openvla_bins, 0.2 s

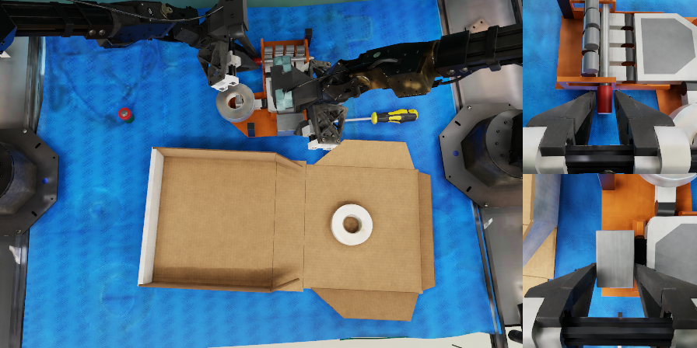R 71 -100 772, -40 23 89, -7 -97 21, 34. L -19 -225 804, 71 11 70, 7 97 -22, 13. Camera 771, 0 -21 -98

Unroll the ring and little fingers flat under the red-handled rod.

128 130 128 128 128 128 2 128 123 129 128 128 128 0
